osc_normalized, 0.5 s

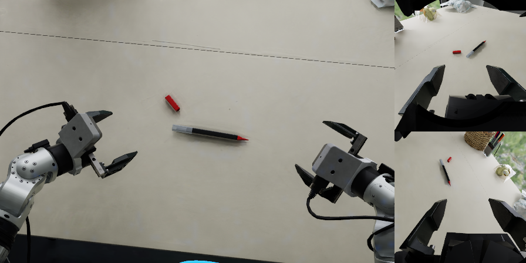R 336 -151 117, 57 64 -52, 82 -39 42, 82. L 317 181 86, 61 -67 -43, -74 -67 -1, 82. Camera 69 6 939, 31 5 -95, 15 -99 0

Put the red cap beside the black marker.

[0.000, 0.000, 0.000, 0.000, 0.000, 0.000, -1.00, 0.137, -0.095, -0.051, 0.088, 0.129, 0.114, -0.47]
